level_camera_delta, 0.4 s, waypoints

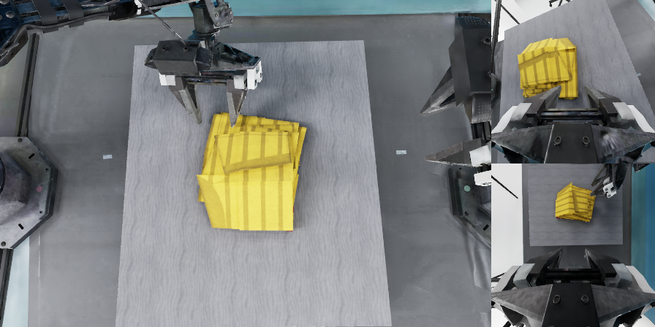R 205 490 181, -50 87 1, 1 0 100, 51. L -65 658 273, 4 73 -68, -96 21 17, 52. Camera 790, -2 96 29, 100 2 0

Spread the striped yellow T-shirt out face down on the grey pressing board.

R500500500500500500499 L499510500499500502499
